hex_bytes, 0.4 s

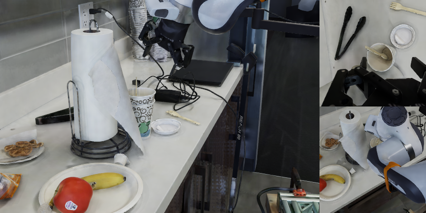R -4 283 1059, -30 87 40, 81 45 -38, 89. Camera 502, 0 36 93, 100 0 0

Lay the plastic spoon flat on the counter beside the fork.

7D075183684380A46D000
